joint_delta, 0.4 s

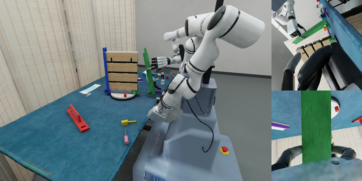R joints 49 -85 -25 -110 -101 89 -111, 289 -79 216, 85 12 -51, -4 98 18, 59, tips -4 85 134, -14 134 153, -15 87 76, -34 79 72, -51 80 66. L joints 19 -62 -33 -107 23 -14 -7, 155 241 104, 42 -91 5, 36 11 -93, 73, tips 5 78 138, 19 142 151, 21 87 84, 37 78 73, 54 80 67. Camera 1 906 486, 34 -85 -40, -93 -37 -1

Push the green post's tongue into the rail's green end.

R532503495560443483434454t500500500i500499500 L500500500500500500500505t500501499i500500500r500500500
